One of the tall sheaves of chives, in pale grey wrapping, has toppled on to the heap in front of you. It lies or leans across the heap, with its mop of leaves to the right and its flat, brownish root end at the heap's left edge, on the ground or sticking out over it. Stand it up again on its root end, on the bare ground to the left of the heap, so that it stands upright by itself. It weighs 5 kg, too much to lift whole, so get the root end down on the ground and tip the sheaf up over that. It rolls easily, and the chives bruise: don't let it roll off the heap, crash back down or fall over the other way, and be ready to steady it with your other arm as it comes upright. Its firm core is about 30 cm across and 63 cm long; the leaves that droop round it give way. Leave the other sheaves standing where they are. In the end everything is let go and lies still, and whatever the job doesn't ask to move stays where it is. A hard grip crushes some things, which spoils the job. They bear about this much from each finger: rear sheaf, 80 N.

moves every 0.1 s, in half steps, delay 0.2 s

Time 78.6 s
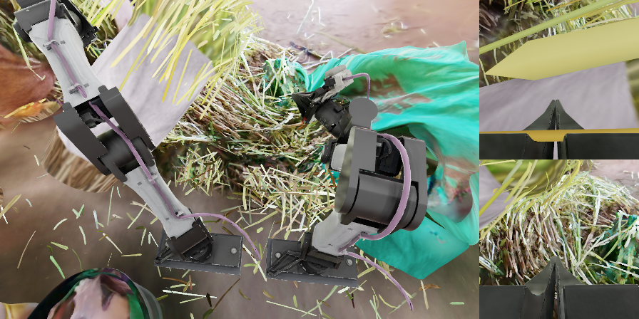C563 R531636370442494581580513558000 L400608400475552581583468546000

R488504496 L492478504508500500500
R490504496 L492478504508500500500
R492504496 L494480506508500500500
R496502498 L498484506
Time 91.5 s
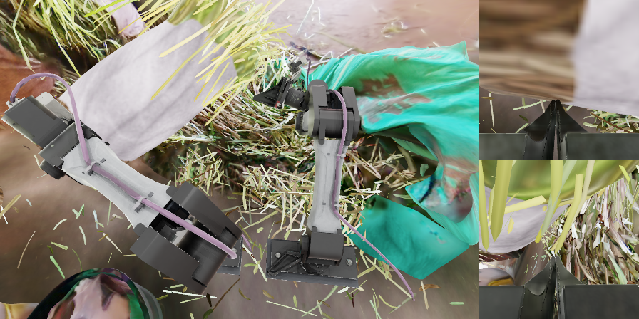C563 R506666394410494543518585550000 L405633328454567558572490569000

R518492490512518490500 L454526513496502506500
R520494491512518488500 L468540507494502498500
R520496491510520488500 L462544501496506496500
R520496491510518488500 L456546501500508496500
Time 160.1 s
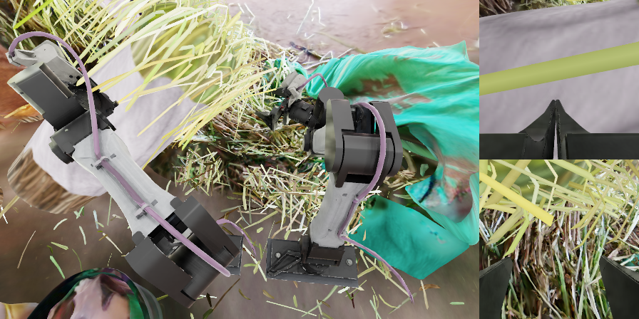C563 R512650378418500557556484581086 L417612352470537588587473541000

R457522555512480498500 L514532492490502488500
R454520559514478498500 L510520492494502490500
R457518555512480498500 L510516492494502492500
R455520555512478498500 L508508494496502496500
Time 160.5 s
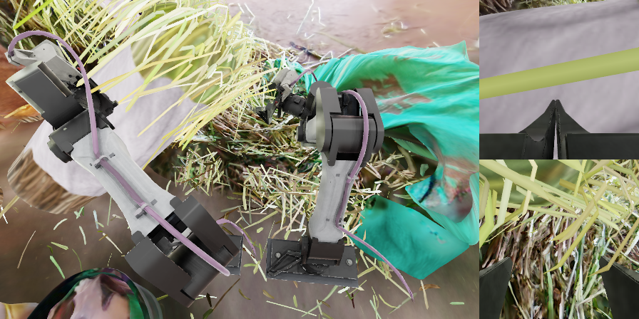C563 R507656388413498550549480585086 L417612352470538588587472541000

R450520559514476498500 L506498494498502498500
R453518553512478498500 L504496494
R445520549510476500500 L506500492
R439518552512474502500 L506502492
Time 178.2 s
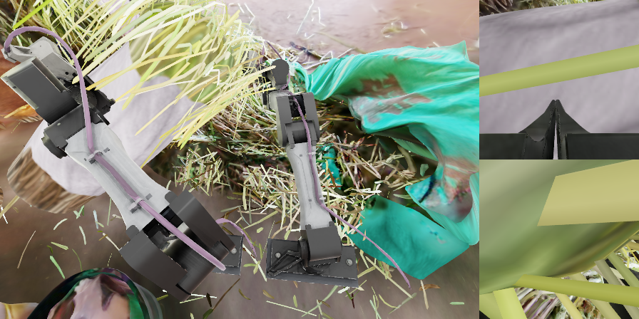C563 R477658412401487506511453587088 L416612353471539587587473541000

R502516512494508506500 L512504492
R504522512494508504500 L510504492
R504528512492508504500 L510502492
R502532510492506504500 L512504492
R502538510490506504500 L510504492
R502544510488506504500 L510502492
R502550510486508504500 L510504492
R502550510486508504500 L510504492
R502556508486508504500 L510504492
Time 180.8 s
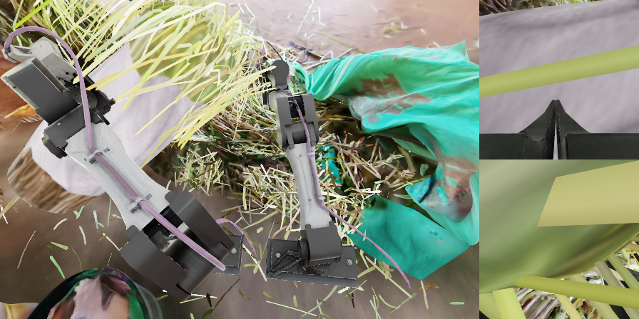C563 R477658412401487504510452587088 L416612353471539587587473541000

R500526502 L510502492
R500528502 L510502492
R500530504 L510502492
R500556498490500498500 L510502492
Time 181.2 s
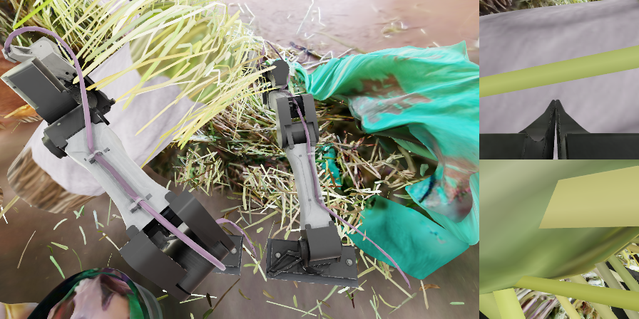C563 R477658412401487504509451587088 L416612353471539587587473541000

R500578492486498498500 L510502492
R500594488484498496500 L510502492
R500600488480498495500 L510502492
R500600488480498495500 L510502492
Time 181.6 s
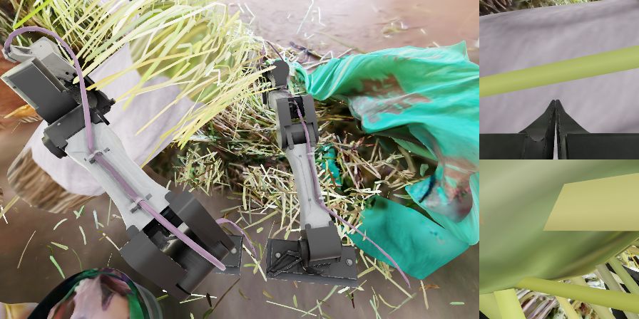C563 R477657412401487503509450586088 L416612353471539587587472541000

R500600488480498495500 L510502492
R500600488480498495500 L510502492
R500600488480498493500 L510502492
R500600488480500493500 L510502492
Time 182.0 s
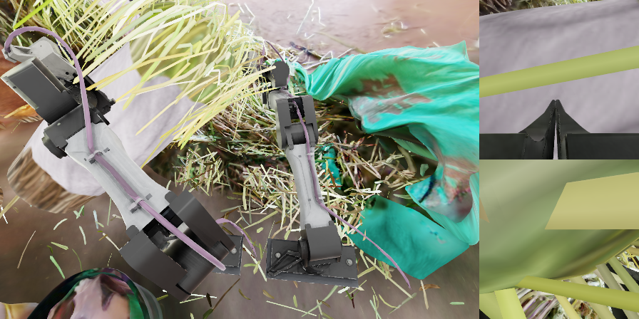C563 R477657412401487502509450586088 L416612353471539587587472541000

R500598488480500493500 L510502492
R500596488482500496500 L510502492
R500596488484500496500 L508502492
R500564496488502498500 L508502492
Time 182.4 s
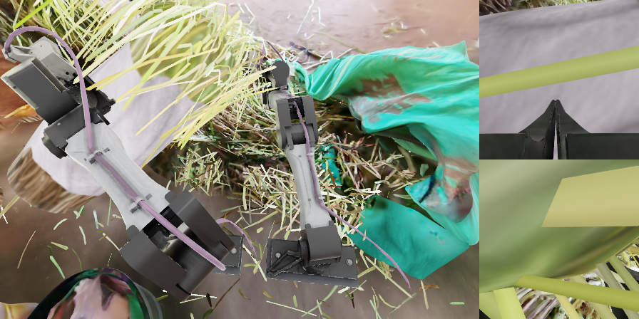C563 R477658412401487502508450586088 L416612353471539587587472541000

R502532504492506502500 L510502492
R502532504494506502500 L510502492
R502534504492506502500 L508502492
R500534504492506502500 L508502492
R500534504492506502500 L508502492
R502534504492506502500 L508502492
R502534504492506502500 L508502492
R502534504492506502500 L508502492
R500534504492506502500 L508502492
R494518504494504504500 L508502492
R488502502494504504500 L508502492
R484486502496504506500 L508500492
R478472501496504508500 L508500494498500500500
R472458501498502508500 L508500494
R466442501498502510500 L508498494
R460428501500502512500 L506498494
R454412501502502512500 L506498494
R452402497508502514500 L502494494
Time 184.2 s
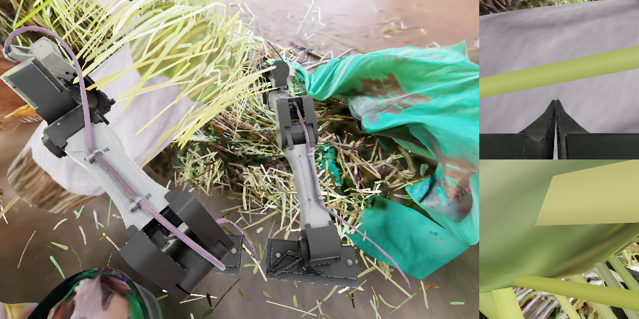C563 R477658412401487503509453588088 L416612353471540587587472541000

R452392493514502514500 L496492494498498496500
R450384485518500512500 L490486488500496494500
R449374479518500512500 L485482480504496494500
R447362465520500513500 L481476471506494494500
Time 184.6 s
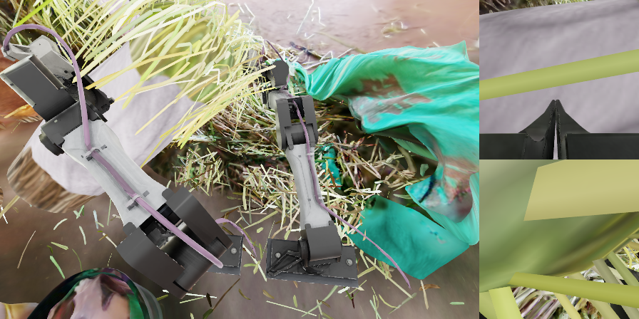C563 R476658412401487503509455589088 L416612354472541587587472541000

R447362465520500513500 L481476473506492496500
R445360465524496509500 L481478477504490500500
R443362464526490507500 L482478484504490504500
R443360462528488505500 L482476484502490506500
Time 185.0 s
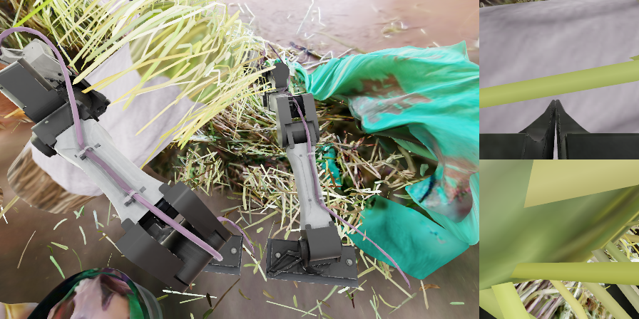C563 R477658413402484509515458589087 L416612352477542588586466539000

R441362462526488505500 L482476484502488506500
R441362464526488505500 L482476484502488508500
R441364464524488505500 L484478486504490508500
R441364464524488505500 L488476490504492508500
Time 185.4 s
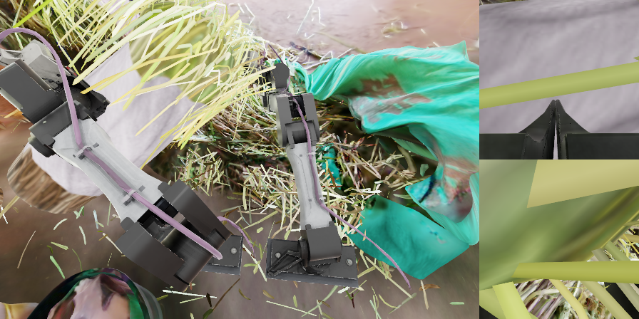C563 R477658413402484509515457589087 L416612351477543587585465540000

R441362464526488505500 L494474494506496508500
R443366464524488505500 L498476498506498508500
R443362450526488505500 L490472490506498502500
R449376453522490503500 L490478492
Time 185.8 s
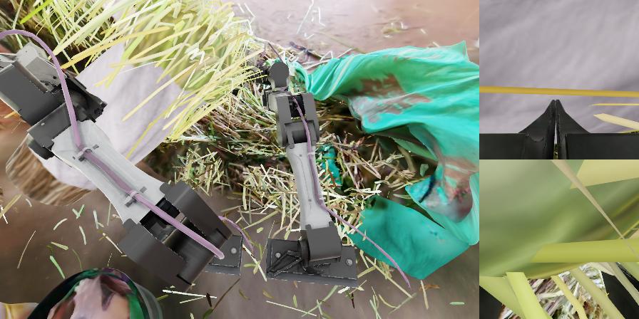C563 R476655413402483509516455588087 L414611349473543586584466543000

R449370443538492503500 L482476486506498496500
R450376441550488495500 L494484494506502496500
R462448427538484487500 L488482488508502492500
R479588443501486474500 L482478484508502490500
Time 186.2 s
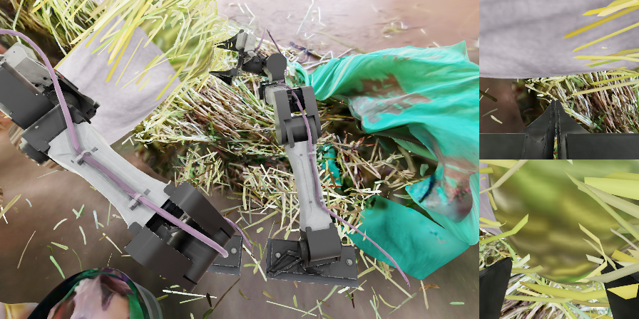C563 R470621408405469508525447581086 L410609346468541585582466547000

R494714484473488463500 L486480490508504490500
R500752508465488459500 L498488504506508494500
R502734508471486461500 L508500510504510494500
R502726508471486461500 L508502510502508494500
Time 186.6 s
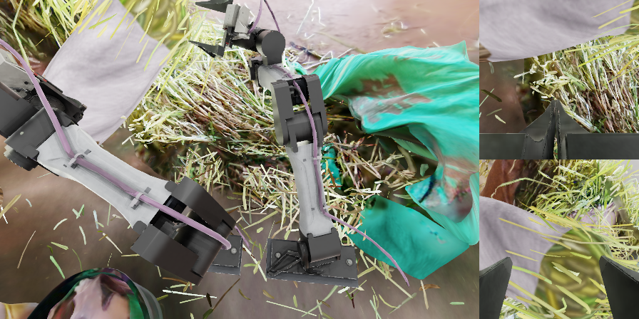C563 R467603400407463504528438573086 L407606343467539586580463547000

R502726508471486461500 L506502510502506494500
R502726508471486461500 L504502508502506494500
R498716502475484463500 L504502508502506496500
R500698500477484465500 L502500506
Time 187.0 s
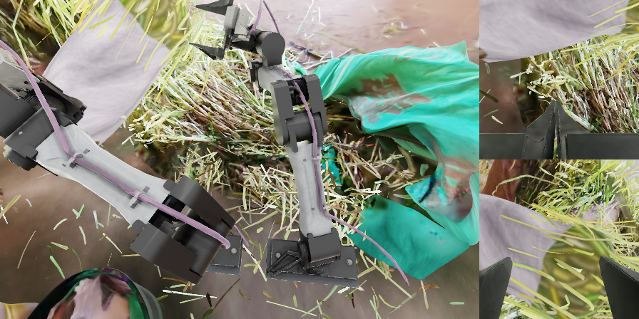C563 R467606401407465505527439574086 L408606344469539587580462546000

R500668496479486471500
R493610474487486476500 L486490490502498496500
R489566468494486482500 L486492488
R485522458502486486500 L480490483504496496500
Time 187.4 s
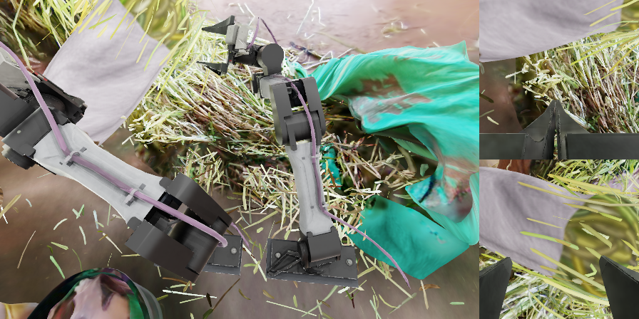C563 R468626402404474507521445581086 L408606344471539588580460544000

R483490454506486490500 L482492484504498494500
R483474448508486490500 L478492481504496492500
R483456452512486492500 L484494488502498494500
R481446451516486492500 L490494492502500496500
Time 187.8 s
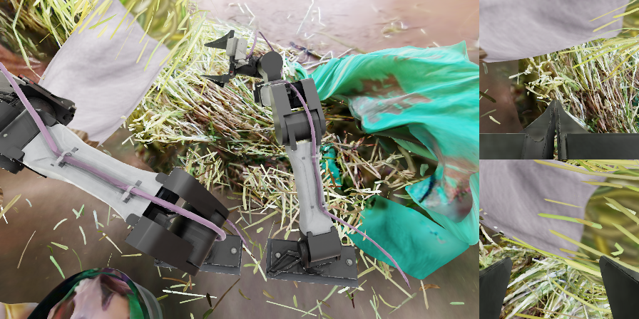C563 R468633400403478508519449584086 L403604341470538587578457546000

R479456453512486492500 L490496492502500496500
R477466453510486492500 L490496492
R477468453510486492500 L490498492502500496500
R477468453510486492500 L490498492502500496500
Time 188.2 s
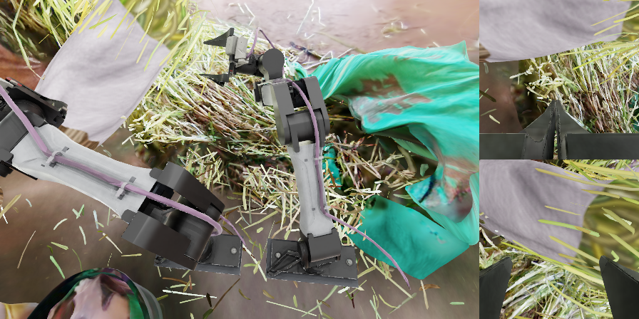C563 R468628397403478507518446582086 L401603339470538588576455546000

R477464453512486492500 L488498492
R479466457512486494500 L492498496502500498500
R481470461510486494500
R483476466508486494500
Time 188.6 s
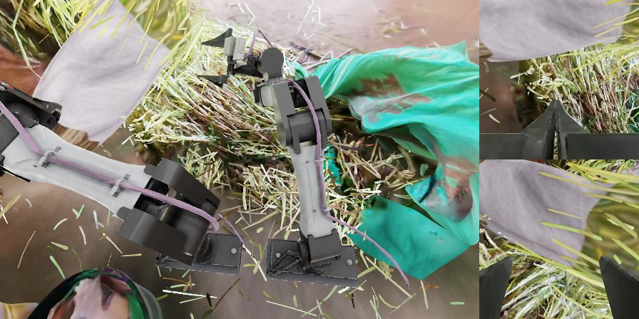C563 R467627395403479507518445581086 L400602338470537588575453546000

R483476466508486494500
R483476466508486494500
R483476466508486494500
R485478470508488494500
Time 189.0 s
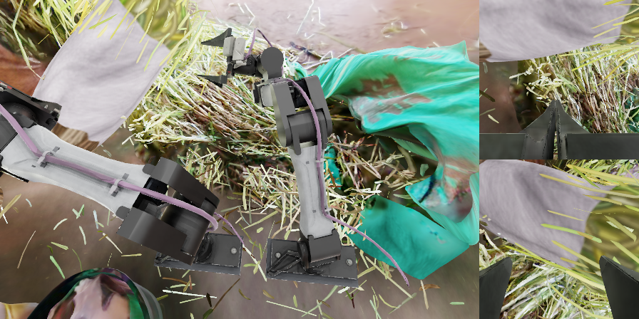C563 R467626394402479505516444581086 L400602338470537588575452545000

R491486480504490496500
R496498490
R500506498
R500506502
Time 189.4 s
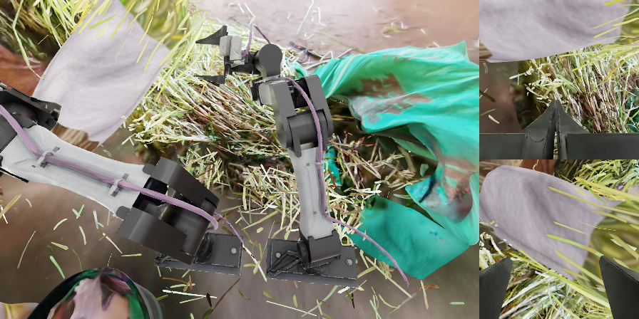C563 R465623391402481500511441580086 L400602338470537588575452545000

R500504504
R500504506
R500502506
R500502506
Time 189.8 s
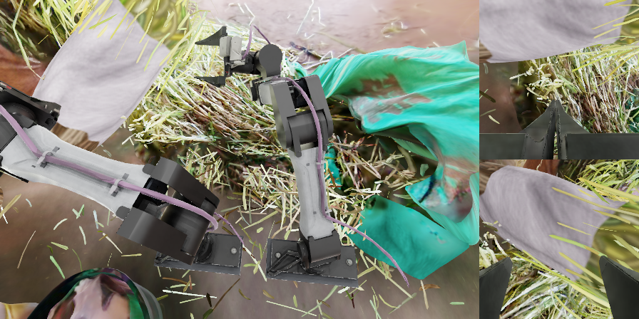C563 R465623390402481499510441580086 L400602338470537588575452545000

R500502506
R500502506
R500504504
R500506504
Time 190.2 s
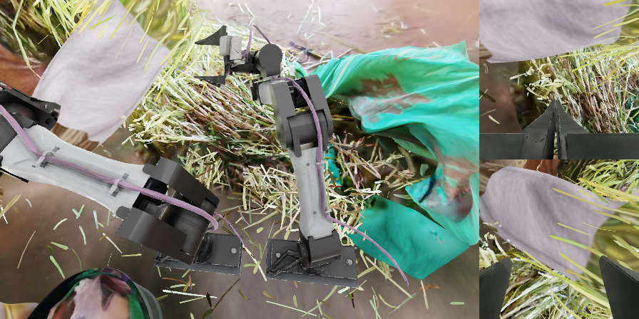C563 R465623390402481499510441580086 L400602338470537588575452545000

R500508504
R500508504
R500508504
R502508504
R500506502
R500504502
hold
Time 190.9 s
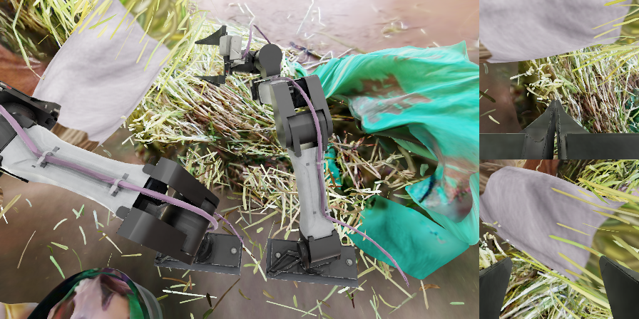C563 R465623391402481499510441580086 L400602338470537588575452545000

hold
R520508497496506500500 L481508522
R540516493490510498500 L463514545502502502500
R554522487486514498500 L450522561502502500500
R550498489494512500500 L469514547
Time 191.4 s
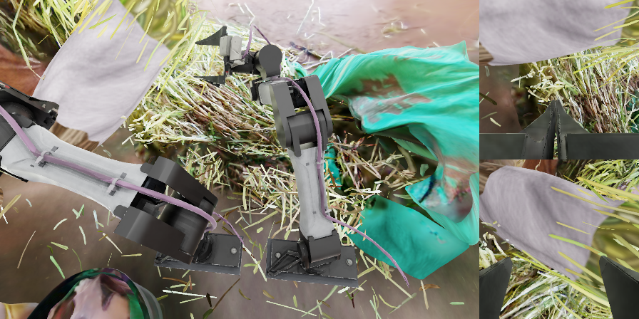C563 R466627390402481501511445583086 L396603340470535589576453545000

R554474487500512500500 L467502549502500502500
R556468483500514500500 L458488557506500508500
R565476480496514500500 L450492569506500510500
R550474485500512500500 L465498551
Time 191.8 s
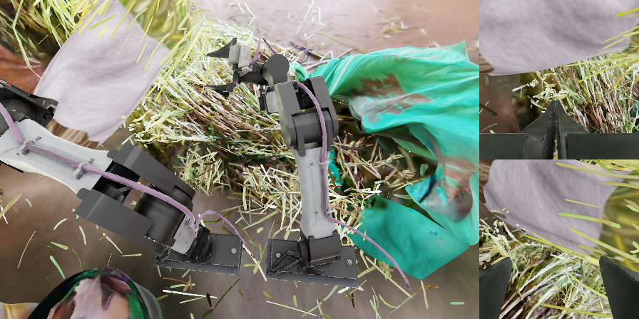C563 R473633389402483508516453587086 L389607348471534590577453543000

R550480485498512500500 L463498551502500504500
R553484479496512498500 L454490559504500508500
R563486478494514498500 L448490571506502508500
R552480483498512498500 L465496553
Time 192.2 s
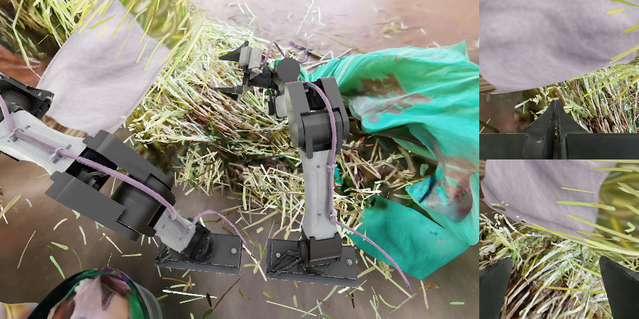C563 R480635388402484516521458588086 L382610357471532590578453541000

R550482483498512498500 L465498553504500504500
R553488481496512498500 L456492561506500508500
R563492478494514498500 L450492575506500510500
R548486483496510498500 L465496555
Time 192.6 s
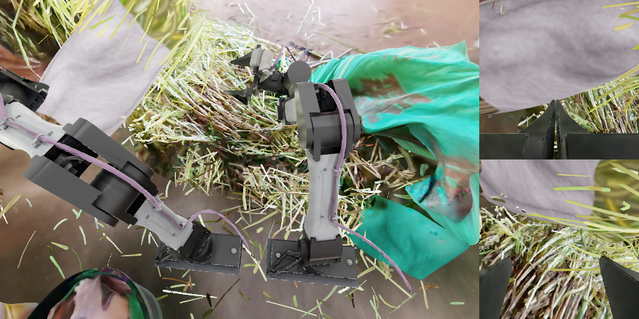C563 R488637387404486523526463589086 L375612365472530591579454539000

R549488481496510498500 L465500555502500504500
R551490477496512498500 L456494563504500508500
R561496476492514496500 L450498575506502508500
R549488481498510496500 L466502557504500506500
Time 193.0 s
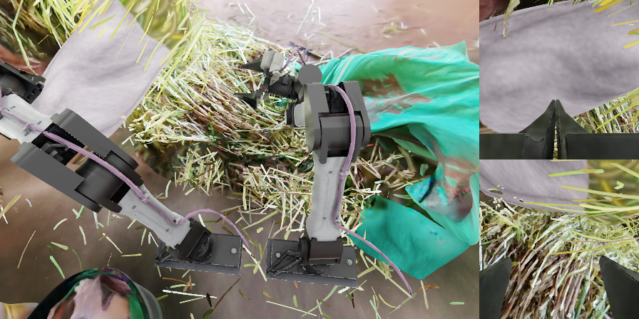C563 R496639385405489530532469590086 L367614374472528592580454538000

R547486481500510496500 L466506557504500504500
R549492477498510496500 L460498563504500506500
R559496474494512496500 L452500577506500508500
R547490477498508496500 L470504559504500506500
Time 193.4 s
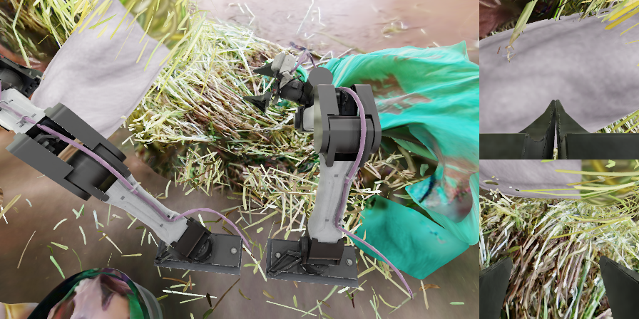C563 R503642384407492537538476589086 L360617382473526593582455537000

R545488475498508496500 L472514559
R547494473496508496500 L466512565504500504500
R557498469494510496500 L458514575504500506500
R543492475500506496500 L474518557
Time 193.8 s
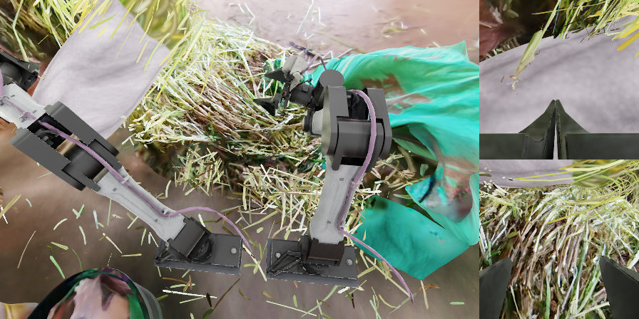C563 R511644383410495544544482588086 L353620391473523593583457535000

R541492473500504494500 L479536551
R541496469496504494500 L481536548
R545494469498506494500 L479536547
R541490471504504494500 L485540546
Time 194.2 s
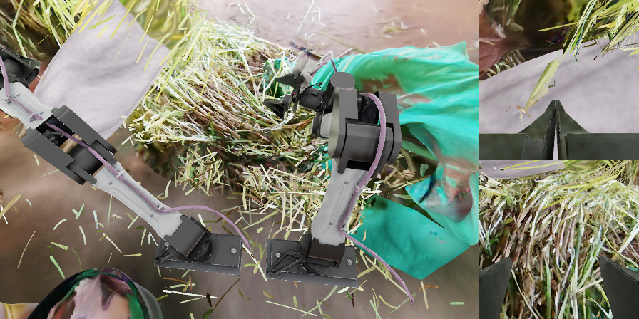C563 R519648382414500551550489586086 L348626399474523594584457534000

R521486475506500494500 L497536534500500500500
R507484474506496496500 L507528526500502500500
R501480476506494496500 L512510518
R499478476506494498500 L514520516498502496500
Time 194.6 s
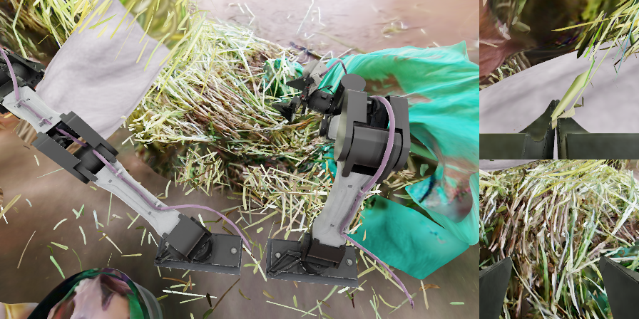C563 R525649382416502554554490584086 L345632403474523594584457534000

R499478478506494498500 L518528516496502496500
R499478478506494498500 L520534519496504494500
R500482482506494498500 L520536519496504494500
R500490488 L522536519496504494500
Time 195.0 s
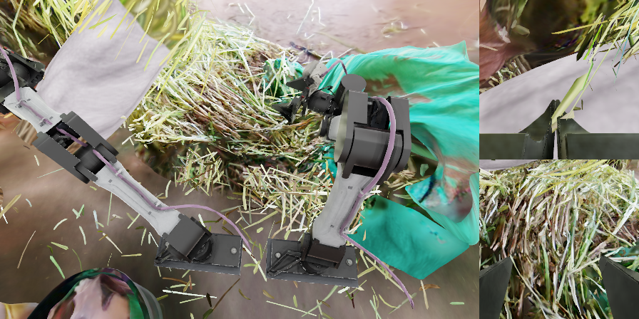C563 R524647380416501554553489584086 L345633403474522594584457534000

R500500494 L524542519494506494500
R498502496 L526544519494506492500
L526542519492506492500
L526544517492506492500
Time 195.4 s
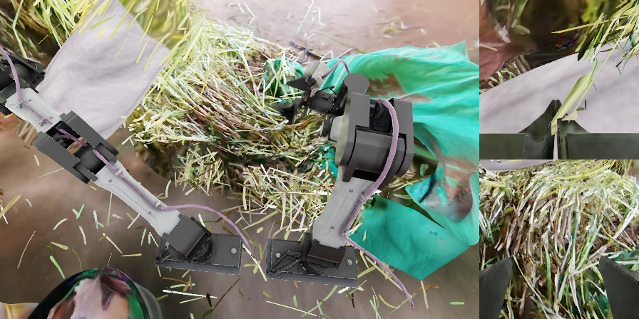C563 R524646379414501552551487585086 L345633404474521594584457533000

L526542517492506492500
L526542517492506492500
L526542517492506492500
L526542517492506492500
L524540517494506492500
L524538517494506494500
L524540517494506492500
L522538515494504494500
L522538515494506494500
L522538515494506492500
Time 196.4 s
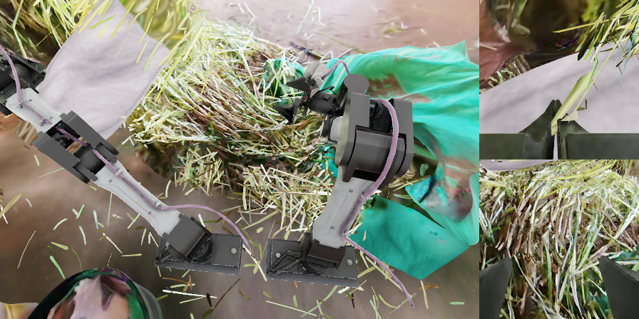C563 R524646379414501552551487585086 L345633404474521594584457533000

L539542521494512488500
L555544529494520486500
L571550534496526482500
L587554540497532478500
L595558533495532476500
L599562525491532476500
